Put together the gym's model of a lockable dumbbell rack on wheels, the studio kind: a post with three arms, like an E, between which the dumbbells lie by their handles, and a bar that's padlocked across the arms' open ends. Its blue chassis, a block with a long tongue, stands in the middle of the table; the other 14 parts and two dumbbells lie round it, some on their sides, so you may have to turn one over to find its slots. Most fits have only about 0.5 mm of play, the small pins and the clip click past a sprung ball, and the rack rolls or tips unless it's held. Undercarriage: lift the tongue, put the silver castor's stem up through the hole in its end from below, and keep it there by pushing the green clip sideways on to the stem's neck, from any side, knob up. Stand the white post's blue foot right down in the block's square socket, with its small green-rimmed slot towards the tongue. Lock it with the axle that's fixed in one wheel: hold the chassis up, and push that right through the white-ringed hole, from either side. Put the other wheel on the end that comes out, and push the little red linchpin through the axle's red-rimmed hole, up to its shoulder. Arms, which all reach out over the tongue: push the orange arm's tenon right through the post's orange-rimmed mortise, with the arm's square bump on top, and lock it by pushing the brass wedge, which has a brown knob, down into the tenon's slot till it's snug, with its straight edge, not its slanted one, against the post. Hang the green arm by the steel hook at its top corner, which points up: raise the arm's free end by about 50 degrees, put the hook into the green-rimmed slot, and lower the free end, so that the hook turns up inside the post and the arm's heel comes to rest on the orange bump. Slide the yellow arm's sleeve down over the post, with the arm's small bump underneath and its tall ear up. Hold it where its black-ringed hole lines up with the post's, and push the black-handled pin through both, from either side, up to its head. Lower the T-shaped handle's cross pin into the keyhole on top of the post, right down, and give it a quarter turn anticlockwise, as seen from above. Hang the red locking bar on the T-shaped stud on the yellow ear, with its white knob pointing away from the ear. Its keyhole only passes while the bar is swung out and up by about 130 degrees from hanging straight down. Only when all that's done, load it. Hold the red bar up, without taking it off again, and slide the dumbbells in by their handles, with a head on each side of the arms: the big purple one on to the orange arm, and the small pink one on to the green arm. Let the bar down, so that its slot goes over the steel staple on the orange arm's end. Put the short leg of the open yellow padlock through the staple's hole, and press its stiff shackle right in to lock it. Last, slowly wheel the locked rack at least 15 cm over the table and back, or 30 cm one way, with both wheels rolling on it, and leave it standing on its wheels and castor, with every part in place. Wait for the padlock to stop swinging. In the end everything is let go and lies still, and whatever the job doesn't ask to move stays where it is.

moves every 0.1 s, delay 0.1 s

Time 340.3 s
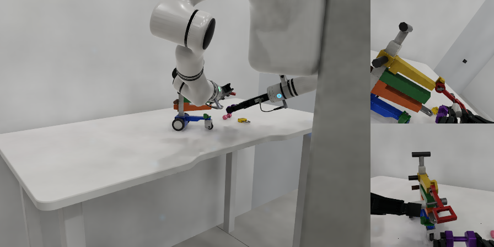C515 R542563535419540543548502588050e646494483 L535549521537522590579441482012e503498403

R493480481504488509490 L502494500497500487490
R495486486504491506490 L501495500498500491490
R490495495503493505490 L500496500499500493490
R483499499503492506490 L500496500499500492490e503502502
R481499501503492506490 L500497501499501492490e504502502
